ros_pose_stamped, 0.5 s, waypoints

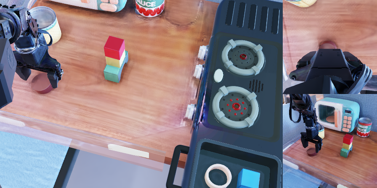R 296 139 42, -1 -1 -100, 1 -100 1, 56. Camera 8 -146 611, 47 14 -87, 28 -96 0
pose: {position: {x: 0.2957, y: 0.1391, z: 0.0418}, orientation: {x: 1.000, y: 0.005, z: -0.006, w: 0.004}}
gripper: {position: 0.0556}

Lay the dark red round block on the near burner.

pose: {position: {x: 0.2925, y: 0.1421, z: 0.0346}, orientation: {x: 1.000, y: 0.006, z: -0.007, w: 0.005}}
gripper: {position: 0.0560}
